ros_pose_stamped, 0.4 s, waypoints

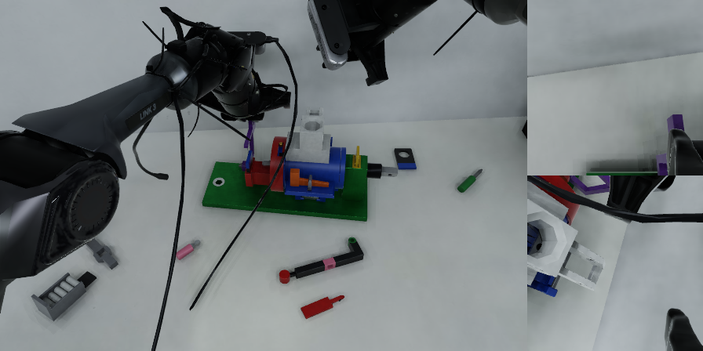R 538 -54 220, 48 45 -76, 74 26 62, 19. L 556 65 106, 58 -8 -81, -14 -99 0, 13. Camera -12 20 547, 69 4 -72, 0 -100 -5
right_pose: {position: {x: 0.5380, y: -0.0544, z: 0.2196}, orientation: {x: 0.507, y: 0.788, z: 0.339, w: 0.085}}
right_gripper: {position: 0.0189}
left_pose: {position: {x: 0.5564, y: 0.0652, z: 0.1062}, orientation: {x: 0.949, y: -0.067, z: 0.309, w: 0.020}}
left_gripper: {position: 0.0132}

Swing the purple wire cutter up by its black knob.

right_pose: {position: {x: 0.5380, y: -0.0543, z: 0.2196}, orientation: {x: 0.506, y: 0.789, z: 0.339, w: 0.084}}
right_gripper: {position: 0.0195}
left_pose: {position: {x: 0.5701, y: 0.0645, z: 0.0921}, orientation: {x: 0.950, y: -0.060, z: 0.307, w: 0.025}}
left_gripper: {position: 0.0086}
